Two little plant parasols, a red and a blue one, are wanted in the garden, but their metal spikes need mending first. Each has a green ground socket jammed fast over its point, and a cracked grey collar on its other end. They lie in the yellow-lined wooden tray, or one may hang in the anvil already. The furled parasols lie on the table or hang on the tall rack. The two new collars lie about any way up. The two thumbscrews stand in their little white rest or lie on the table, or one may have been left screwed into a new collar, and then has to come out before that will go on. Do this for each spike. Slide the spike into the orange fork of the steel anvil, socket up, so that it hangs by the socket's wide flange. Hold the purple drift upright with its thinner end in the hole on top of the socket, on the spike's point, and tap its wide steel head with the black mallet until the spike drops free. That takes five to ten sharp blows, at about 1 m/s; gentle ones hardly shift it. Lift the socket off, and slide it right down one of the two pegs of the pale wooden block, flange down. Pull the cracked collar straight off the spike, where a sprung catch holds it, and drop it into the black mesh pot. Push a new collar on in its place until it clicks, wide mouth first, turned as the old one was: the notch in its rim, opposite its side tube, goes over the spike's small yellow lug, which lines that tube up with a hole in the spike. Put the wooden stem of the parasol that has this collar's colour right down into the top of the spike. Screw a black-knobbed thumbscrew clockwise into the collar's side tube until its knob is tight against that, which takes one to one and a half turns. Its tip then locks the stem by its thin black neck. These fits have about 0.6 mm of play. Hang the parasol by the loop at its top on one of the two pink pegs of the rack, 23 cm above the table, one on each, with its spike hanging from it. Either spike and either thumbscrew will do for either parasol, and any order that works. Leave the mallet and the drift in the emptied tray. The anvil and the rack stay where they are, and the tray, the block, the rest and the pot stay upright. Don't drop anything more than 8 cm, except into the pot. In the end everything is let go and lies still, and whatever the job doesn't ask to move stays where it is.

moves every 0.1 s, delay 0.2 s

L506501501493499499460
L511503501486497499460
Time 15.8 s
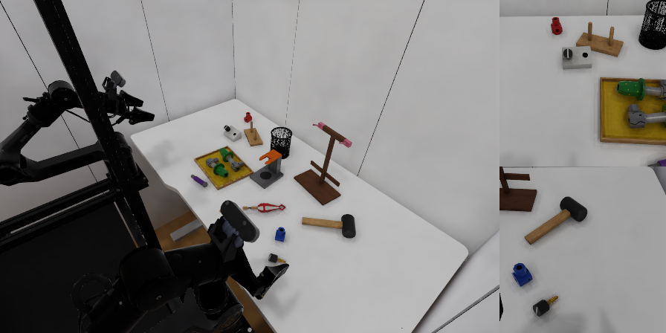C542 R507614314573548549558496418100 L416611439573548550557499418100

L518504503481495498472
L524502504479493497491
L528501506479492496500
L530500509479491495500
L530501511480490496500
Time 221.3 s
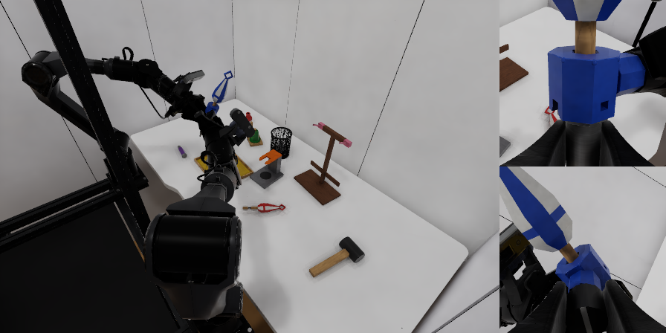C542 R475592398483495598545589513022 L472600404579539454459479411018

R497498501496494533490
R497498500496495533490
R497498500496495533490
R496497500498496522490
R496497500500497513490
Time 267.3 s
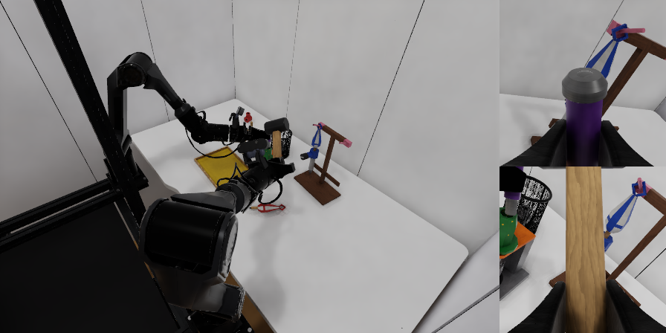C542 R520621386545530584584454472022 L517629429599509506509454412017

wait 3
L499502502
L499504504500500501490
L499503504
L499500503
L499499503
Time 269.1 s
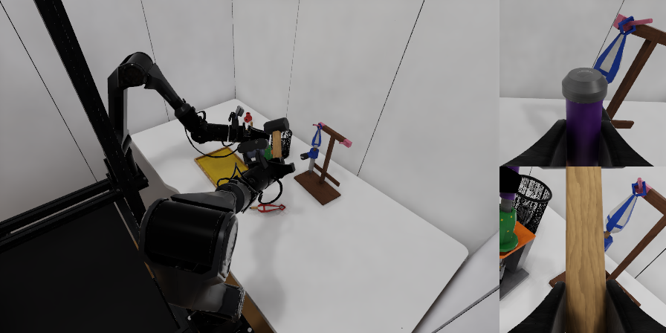C542 R520621386545530584584454472022 L516630430599510507510465407017

L502502492519499504490
L502502492519499504490
L502503492519499504490
L502503494512499503490
L502503495506500503490
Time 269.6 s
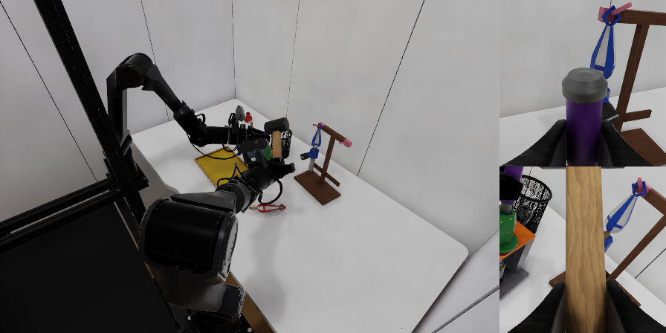C542 R520621386545530584584454472022 L516630428599511511511491401017

L502503497
L502503497
L502503497
L502503497
L501503498
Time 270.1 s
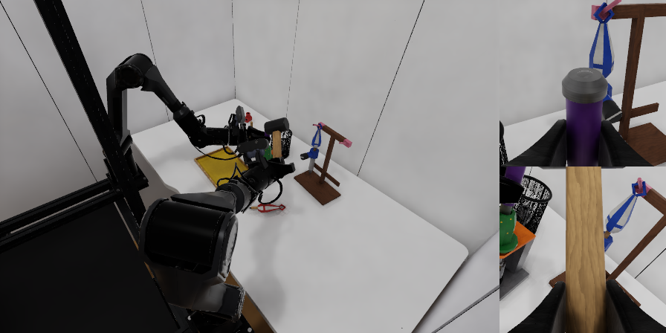C542 R520621386545530584584454472022 L516630427599511512512499401017

L501502498
L500502499
L500502499
hold
hold
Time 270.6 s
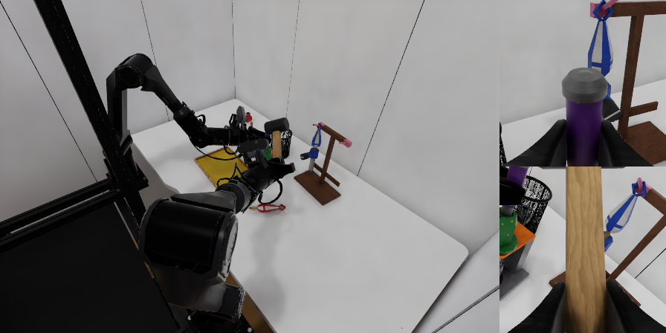C542 R520621386545530584584454472022 L517630426599512512512499401017

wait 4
R505490505501499493490
R510481509502499486490
R513472513503499480490
R515468515504499477490
R514468515504499476490
R513469515504499477490
R512469514504499477490
R511468513504500477490
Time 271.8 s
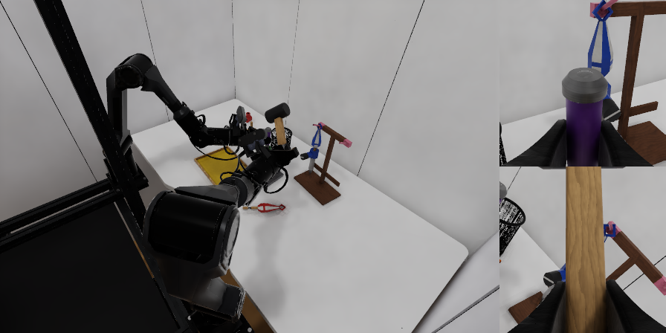C542 R524612391548516586571436472022 L517630426599512512512499401017

R509468512504500477490
R508468512504500477490
R507469512504500477490
R507469511505500477490
R505469510505501478490
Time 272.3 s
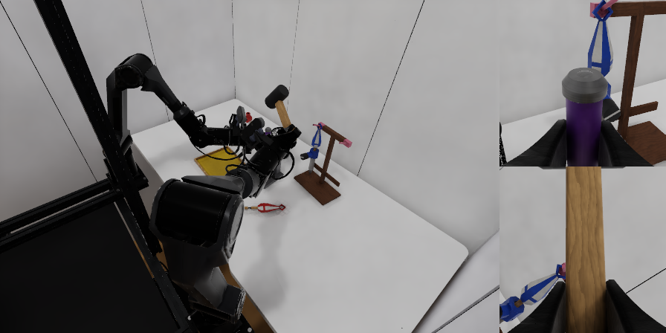C542 R528600396549498587550418471022 L517630426599512512512499401017

R504469510505501478490
R503469509506501478490
R503470508506501478490
R501470507506501478490
R499471507506501478490
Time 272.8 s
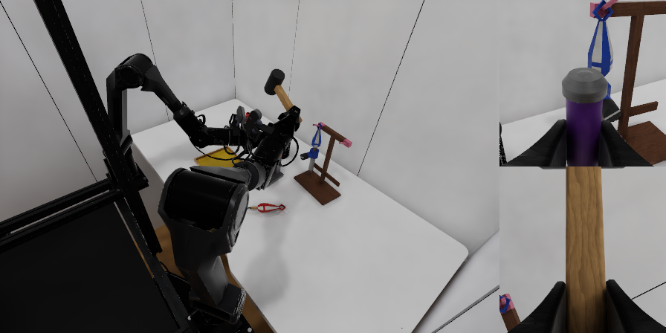C542 R529589400545480587524409467022 L517630426599512512512499401017

R500480505504501485490
R500489502503500492490
R501495501502500497490
R502498501
R502498501
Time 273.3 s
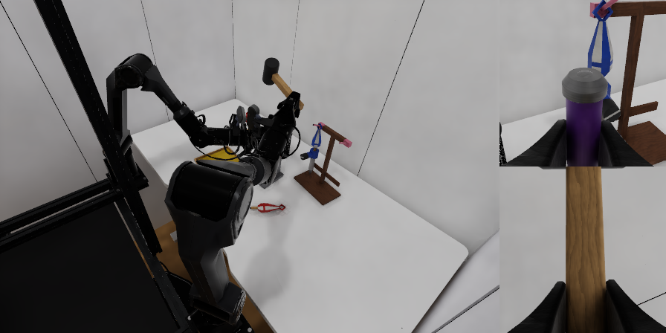C542 R529581402540467586504407463022 L517630426599512512512499401017

R502498500
R502497500
R501498500
hold
hold
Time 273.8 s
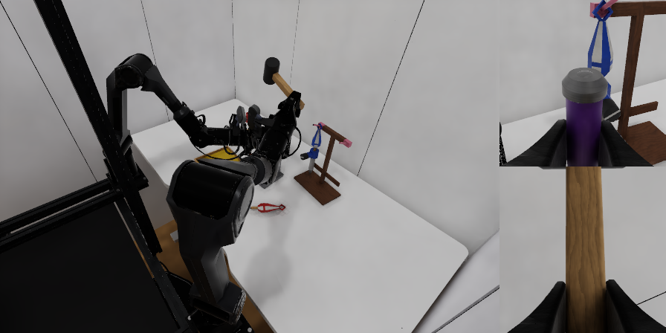C542 R529580403539466585503408462022 L517630426599512512512499401017

hold
hold
R503533506488500499490
R505607512462500495490
R503674503439497492490
R499650498447497495490
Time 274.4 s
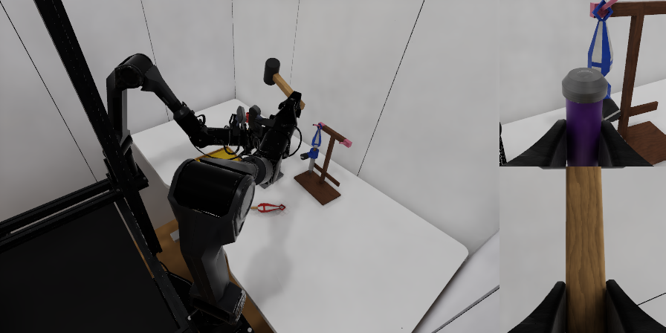C542 R530584403539469587501406465022 L517630426599512512512499401017

R494625486455496497490
R493574487472497497478
R492571488474497498478
R493569488474498500478
R493569488474498501490
